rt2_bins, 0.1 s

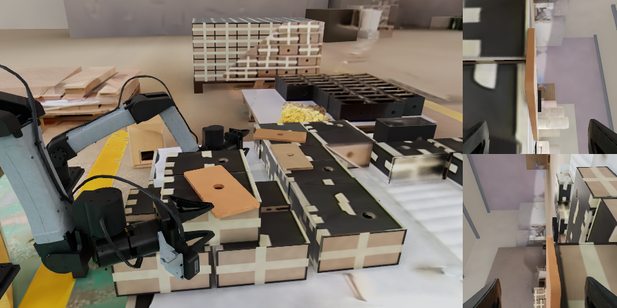R 438 -201 239, 94 35 0, 1 -1 -100, 60. L 602 479 124, 71 70 0, 0 0 100, 71. Camera 436 -736 613, 8 91 -41, 100 -9 0

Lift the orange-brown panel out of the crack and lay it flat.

0 128 128 128 128 128 128 99 128 128 127 128 128 128 69
